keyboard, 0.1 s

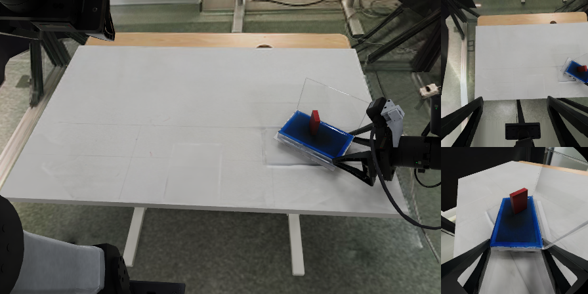R 242 511 371, -77 47 43, 54 15 83, 85. L -204 232 370, 4 87 49, 100 0 -8, 98. Camera 546, -2 80 60, 100 3 0

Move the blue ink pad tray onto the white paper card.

R> d1 x7
